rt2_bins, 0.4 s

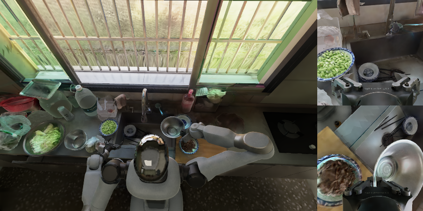R 351 -188 384, 31 27 -91, 66 63 41, 8. L 308 349 331, 79 -21 -57, -25 -97 -1, 102. Camera -168 -40 1551, 57 3 -82, 4 -100 -1

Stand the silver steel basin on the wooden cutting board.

0 118 64 152 128 127 112 255 128 128 128 128 128 128 0
